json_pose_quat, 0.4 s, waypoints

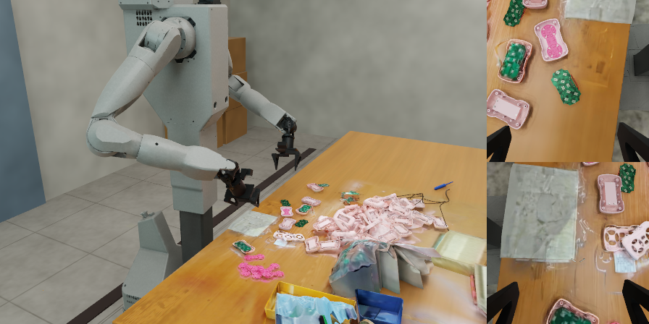R 328 -205 157, 16 53 -83, 99 -11 11, 89. L 371 226 159, 9 -54 -84, -99 -1 -10, 89. Base. Camera 836 -1636 885, -32 88 -34, 94 34 0
{"right": {"position": [0.328, -0.205, 0.157], "rotation": [0.149, -0.703, -0.649, -0.250], "gripper": 0.089}, "left": {"position": [0.371, 0.226, 0.159], "rotation": [0.162, 0.672, -0.684, 0.234], "gripper": 0.089}, "base": [0.000, 0.000, 0.000]}

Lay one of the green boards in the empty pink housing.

{"right": {"position": [0.352, -0.182, 0.147], "rotation": [0.129, -0.645, -0.720, -0.220]}, "left": {"position": [0.373, 0.223, 0.145], "rotation": [0.134, 0.622, -0.746, 0.196]}, "base": [0.000, 0.000, 0.001]}
